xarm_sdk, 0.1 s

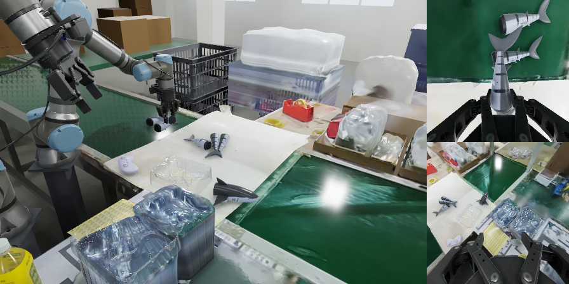R 369 -260 438, 48 1 -88, 2 -100 0, 88. L 470 468 77, 1 1 -100, 68 74 1, 45. Camera 600 -915 681, 6 88 -47, 100 -7 0
right.set_servo_cartesian([369.4, -260.1, 437.8, -179.9, -28.6, 0.9])
right.set_gripper_position(850)
left.set_servo_cartesian([470.2, 467.5, 77.3, 179.2, 0.2, 137.4])
left.set_gripper_position(439)

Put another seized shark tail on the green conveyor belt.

left.set_servo_cartesian([399.1, 466.4, 56.3, 178.8, 0.0, 146.1])
left.set_gripper_position(95)
